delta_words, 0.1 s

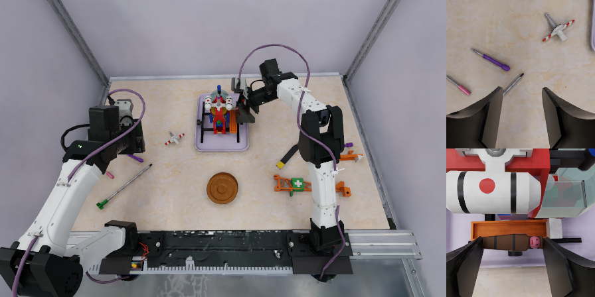R 39 755 586, -83 56 4, 3 -2 100, 73. L -305 669 403, -1 71 71, 100 1 1, 49. Camera 855, -2 87 49, 100 2 0

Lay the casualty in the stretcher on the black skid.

R left 5 up 2 near 3 tipnear 1 ccw 1 tipleft 2 close 41 L right 2 cw 1
